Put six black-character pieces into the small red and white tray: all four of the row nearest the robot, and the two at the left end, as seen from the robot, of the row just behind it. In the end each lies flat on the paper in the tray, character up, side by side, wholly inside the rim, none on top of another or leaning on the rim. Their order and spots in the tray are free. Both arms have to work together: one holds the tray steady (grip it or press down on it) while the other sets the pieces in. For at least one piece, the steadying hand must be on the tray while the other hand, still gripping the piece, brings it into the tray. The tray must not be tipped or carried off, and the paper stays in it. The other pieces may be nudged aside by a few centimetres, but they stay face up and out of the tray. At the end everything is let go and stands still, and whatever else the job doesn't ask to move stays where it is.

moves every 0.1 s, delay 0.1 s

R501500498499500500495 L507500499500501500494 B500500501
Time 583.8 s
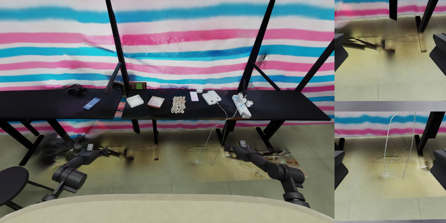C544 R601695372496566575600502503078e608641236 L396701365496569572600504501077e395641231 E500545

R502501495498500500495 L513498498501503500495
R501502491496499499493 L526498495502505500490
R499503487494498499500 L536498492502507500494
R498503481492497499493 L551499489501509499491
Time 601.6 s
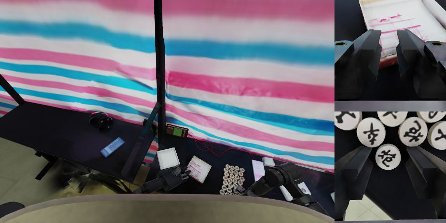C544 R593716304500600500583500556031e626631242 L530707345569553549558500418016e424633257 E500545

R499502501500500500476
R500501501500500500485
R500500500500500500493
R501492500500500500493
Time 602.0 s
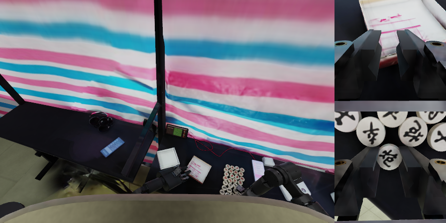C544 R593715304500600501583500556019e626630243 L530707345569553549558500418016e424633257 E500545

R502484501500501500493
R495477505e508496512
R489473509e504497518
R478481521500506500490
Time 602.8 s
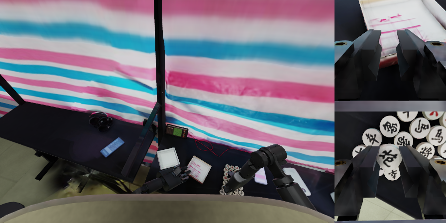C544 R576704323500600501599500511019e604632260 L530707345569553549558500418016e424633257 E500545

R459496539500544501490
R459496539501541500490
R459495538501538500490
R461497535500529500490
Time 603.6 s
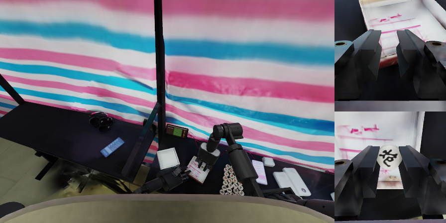C544 R550706347499600501581501441019e573622279 L530707345569553549558500418016e424633257 E500545

R502523501
R502518500
R500511500
R500505500
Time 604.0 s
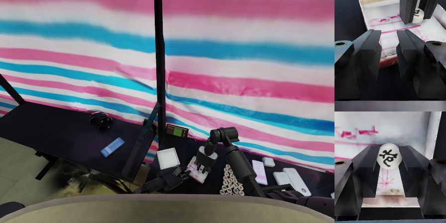C544 R550714347499600500581501442019e574622280 L530707345569553549558500418016e424633257 E500545

hold
hold
hold
R500500500500500499514
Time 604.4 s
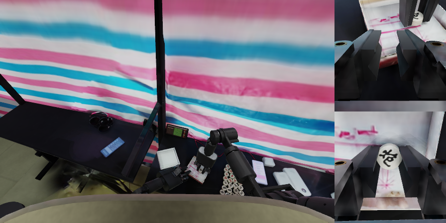C544 R551714347500600500581500442020e574622280 L530707345569553549558500418016e424633257 E500545

R500500500500500499512
R500492500500500500510
R499484499
R501477494
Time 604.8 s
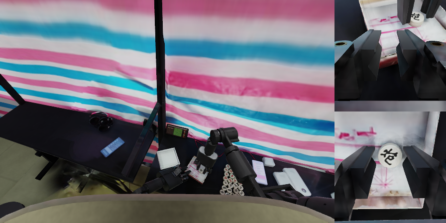C544 R551711347500600501581500441029e575623279 L530707345569553549558500418016e424633257 E500545

R504473490e512506495
R512484471500504500500e518516478
R522496456500509499500
R529504443499518499500
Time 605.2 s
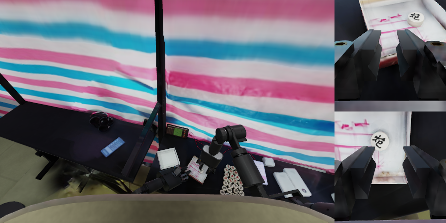C544 R555703336500600501577501436029e579628270 L530707345569553549558500418016e424633257 E500545

R531506441500524499500
R529509444500526499506
R525510449500526499506
R515511467499519500505
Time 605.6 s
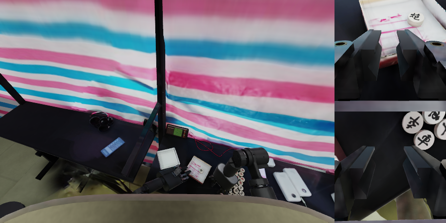C544 R567706313501600502547501412033e583634249 L530707345569553549558500418016e424633257 E500545

R506513483499513500500
R502508494500507500500
R500502498
hold
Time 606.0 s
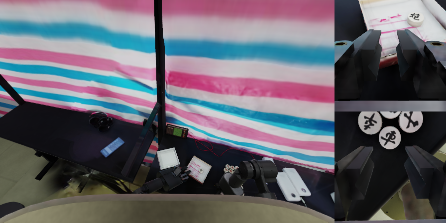C544 R569709309501600501537500407033e582635241 L530707345569553549558500418016e424633257 E500545

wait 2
R498507499
R498513498
R499514498
R500513499
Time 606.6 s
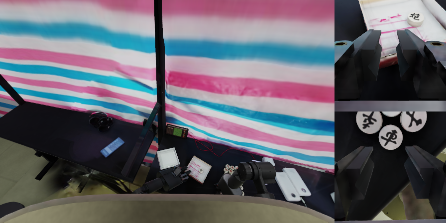C544 R569714309501600501537501407033e582635241 L530707345569553549558500418016e424633257 E500545

R504508503
R508504506
R509502505e511502505
R509501503e512502504
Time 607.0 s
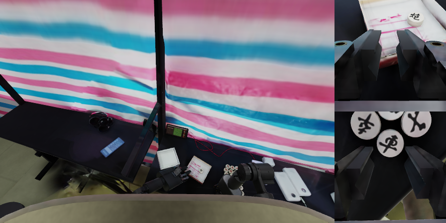C544 R571716310501600501536501407033e583635241 L530707345569553549558500418016e424633257 E500545

R505500501
hold
hold
hold
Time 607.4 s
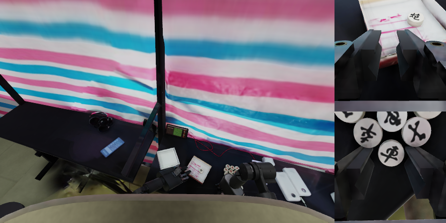C544 R572716311501600501537501407033e586636242 L530707345569553549558500418016e424633257 E500545

R500500500500499500478
R500500500500499501478
R500500500500500500485
R500500500500500500490
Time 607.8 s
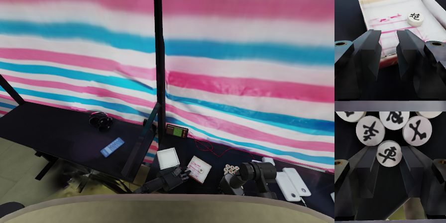C544 R572716311501600501537501407023e586636242 L530707345569553549558500418016e424633257 E500545

R500492501500500500490
R500484501500500500490
R496477508
R493473513
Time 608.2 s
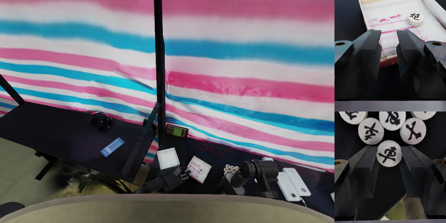C544 R572709312501600501537500407023e586635248 L530707345569553549558500418016e424633257 E500545

R486479533500491501490e500495539
R480489549500482501490e500491554
R477492559501475500490
R476493562501470500490
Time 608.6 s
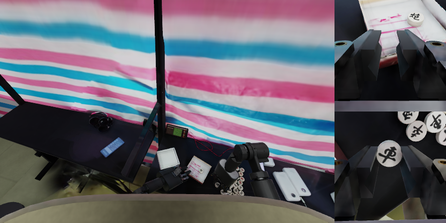C544 R565704329501600500558500419022e585631263 L530707345569553549558500418016e424633257 E500545

R478494558501474501490
R480495552500479501490
R487506535500489500490
R493514523
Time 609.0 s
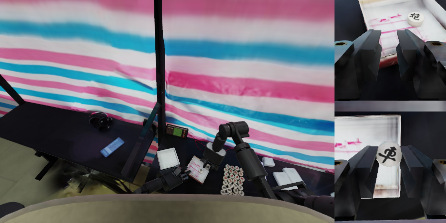C544 R557703351500600502580501440022e582623282 L530707345569553549558500418016e424633257 E500545

R498522508
R499524501
R500518498
R499511499
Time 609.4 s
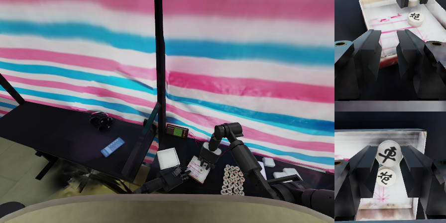C544 R557713352500600501580500440022e581620286 L530707345569553549558500418016e424633257 E500545

R500505500
R500501500
hold
hold
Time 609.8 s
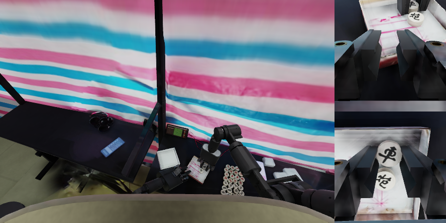C544 R557714351500600500580500440022e581620286 L530707345569553549558500418016e424633257 E500545

R500499501500500500514
R500499501500500500509
R500493499500500500507
R501486498
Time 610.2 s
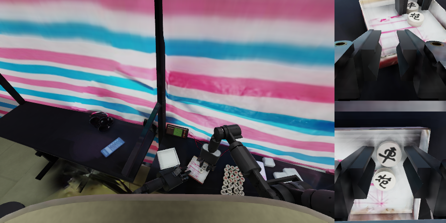C544 R556713351500600501580500440030e581621285 L530707345569553549558500418016e424633257 E500545

R503478495
R504473492
R511483475499506500500
R518494460499513500500
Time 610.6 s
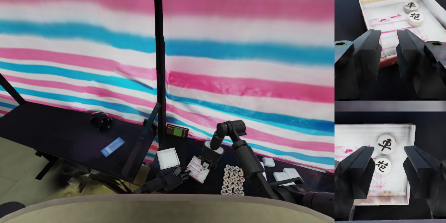C544 R558703348499600502578502437030e583624279 L530707345569553549558500418016e424633257 E500545

R524503449499523500500
R526506446500531499500
R523508447500534499505
R519509452500534500505
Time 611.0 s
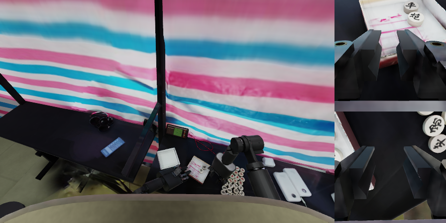C544 R569705323500600501538501408032e585633258 L530707345569553549558500418016e424633257 E500545

R512512469500526501500
R506514484500518500500
R503508495500509500500
hold
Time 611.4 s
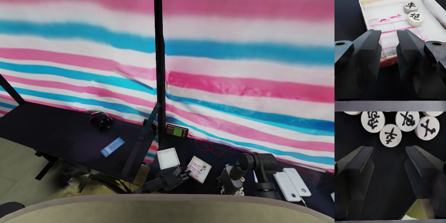C544 R572710316500600501517501401033e583635248 L530707345569553549558500418016e424633257 E500545

hold
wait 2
R499506500
R499512499499500499500
R500513498
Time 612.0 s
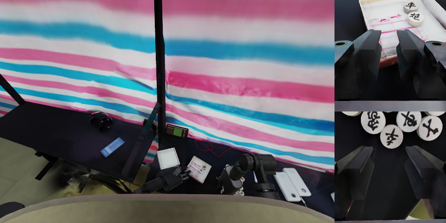C544 R572712316501600500517500401033e583635248 L530707345569553549558500418016e424633257 E500545

R500513499
R505509501
R509505502
R510502502
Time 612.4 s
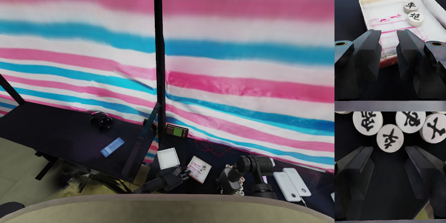C544 R573715317501600500517500401033e583635248 L530707345569553549558500418016e424633257 E500545

R509500502
R505499501
hold
hold
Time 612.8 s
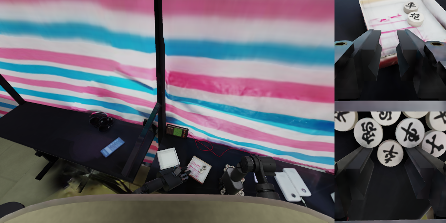C544 R575716317501600500517500401033e585635248 L530707345569553549558500418016e424633257 E500545

hold
R500500500500500500478
R500501500500500500478
R500500500500500500485
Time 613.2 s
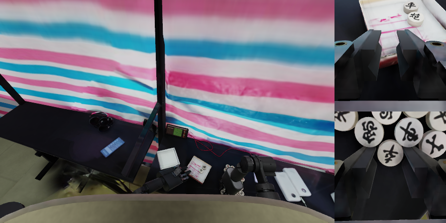C544 R575716317501600500517500401023e585635248 L530707345569553549558500418016e424633257 E500545

R500500500500500500490
R500492500500500500490
R500483501500500500490
R494476508
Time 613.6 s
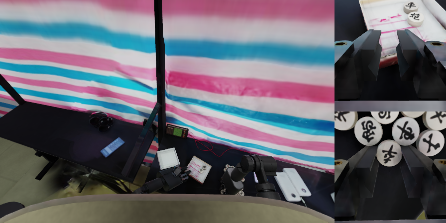C544 R575711317501600500517500401023e584635251 L530707345569553549558500418016e424633257 E500545

R488473515500499500490
R477481534501487501490
R468490549500476501490
R463492556501468500490
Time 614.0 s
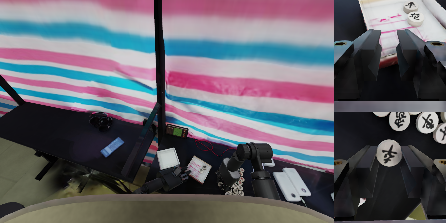C544 R567705329500600499535499406023e582631263 L530707345569553549558500418016e424633257 E500545

R461492558501461500490
R463494556501465501490
R465494554501471501490
R476504538501484500490
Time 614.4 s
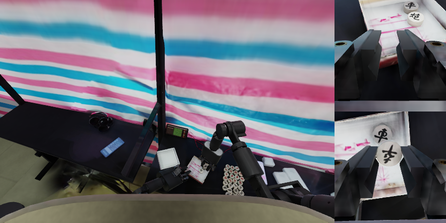C544 R550703355499600501579501438023e578618286 L530707345569553549558500418016e424633257 E500545

R485511526501495500490
R494520511
R498523504
R500519500
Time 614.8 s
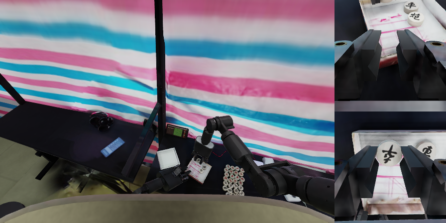C544 R548710359500600501580501440023e575611294 L530707345569553549558500418016e424633257 E500545

R500512500
R500505501
hold
hold
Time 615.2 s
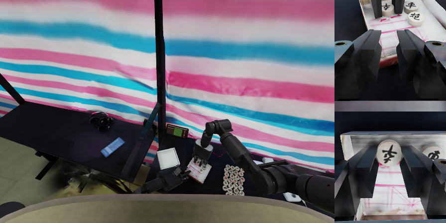C544 R548714359500600501580501440023e574610295 L530707345569553549558500418016e424633257 E500545

hold
hold
R500500500500500500514
R500499500500500500508
R501492499500500500506
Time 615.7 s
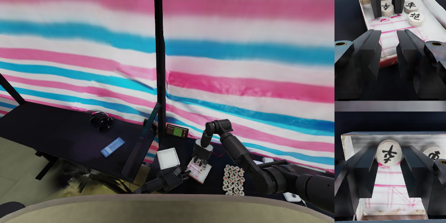C544 R548714359500600501580501440030e575611294 L530707345569553549558500418016e424633257 E500545

R502484497
R504478492
R507475486
R517485467499503499500
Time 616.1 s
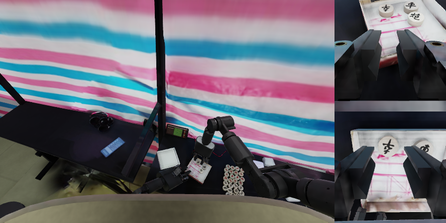C544 R549704357499600502581502441030e578617288 L530707345569553549558500418016e424633257 E500545

R526497450499505499500e530537457
R532505438499508500500e535537447
R534505437500510500500
R534506436499512500500
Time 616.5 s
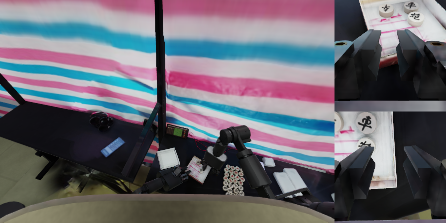C544 R561704334500600502573501431030e588629270 L530707345569553549558500418016e424633257 E500545

R533506436499513500500
R531506441499512499505
R529507445499510499505
R519510465500507500500
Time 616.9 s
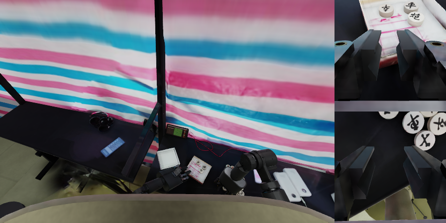C544 R575707308500600501558500419033e597636247 L530707345569553549558500418016e424633257 E500545

R509514481500505500500
R503508493
R501502498
hold
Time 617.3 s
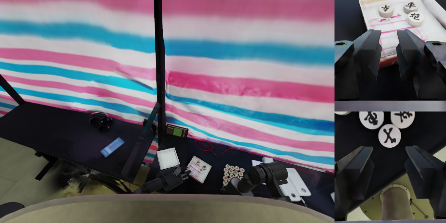C544 R576710305500600501556500417033e600636240 L530707345569553549558500418016e424633257 E500545

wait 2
R500505499
R500511499
R499513499
R499513499
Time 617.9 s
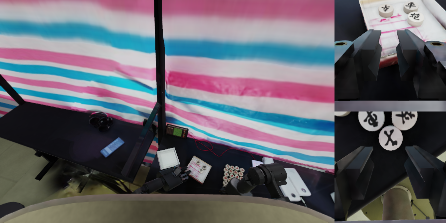C544 R577714305500600501555501417033e600636239 L530707345569553549558500418016e424633257 E500545

R503509503
R507504507e510499506
R508501506e512499506
R509500506
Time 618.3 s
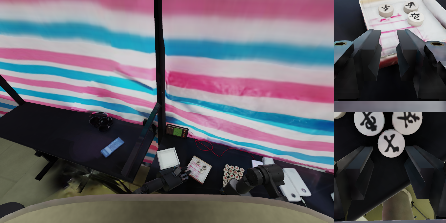C544 R578716306500600501555500417033e601636240 L530707345569553549558500418016e424633257 E500545

R505500503
hold
hold
hold
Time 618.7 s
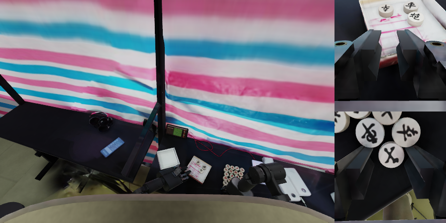C544 R579716307500600501555500417033e603636241 L530707345569553549558500418016e424633257 E500545

R500500500501500500478
R500500500501500500478
R500500500500500500485
R500500500500500500493
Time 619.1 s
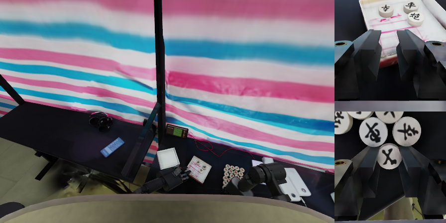C544 R579715308500600502555501417019e603636241 L530707345569553549558500418016e424633257 E500545

R500490500500500500493
R500481499500500500493
R490476508e500499515
R481474516e492499526
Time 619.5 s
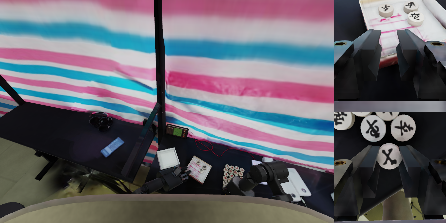C544 R579709308501600500555500417019e601635245 L530707345569553549558500418016e424633257 E500545

R465482533501503500490
R453491544500506500490
R447493550500507501490
R447493551501508501490
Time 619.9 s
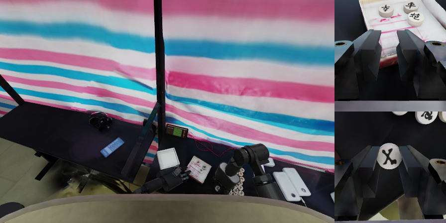C544 R561704324500600500549500413019e588632261 L530707345569553549558500418016e424633257 E500545

R448493550501508501490
R449493548501507500490
R462501536501504500490
R473510525
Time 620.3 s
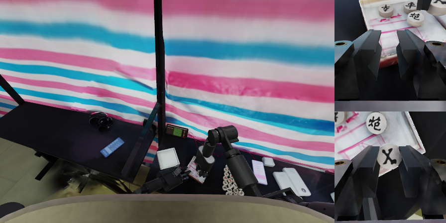C544 R540704345500600502540502408020e572622278 L530707345569553549558500418016e424633257 E500545

R488521513
R499526504e507497509
R501520500e510499507
R502513501
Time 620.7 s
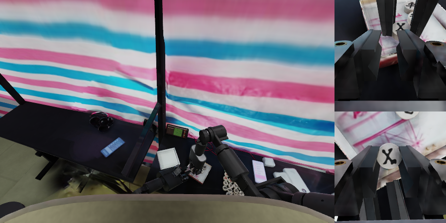C544 R540713346500600501540501408020e571619283 L530707345569553549558500418016e424633257 E500545

R501505502
hold
hold
hold
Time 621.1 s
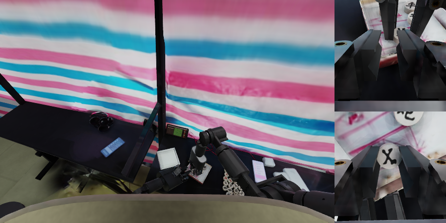C544 R540714346500600501540501408020e572619283 L530707345569553549558500418016e424633257 E500545

R500501500500500500514
R500502500500500500512
R500493499500500500510
R500483497
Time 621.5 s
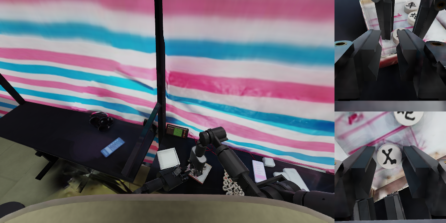C544 R539713346500600501540501408029e573619283 L530707345569553549558500418016e424633257 E500545

R505476493
R511474489e518508496
R529486474499492499500e536519484
R544498461499484499500
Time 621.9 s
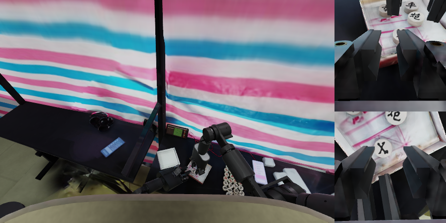C544 R544702342499600502545503411029e581624278 L530707345569553549558500418016e424633257 E500545

R553504453499477500500
R554505451500470500500
R555506450500465499505
R555506451499462499505
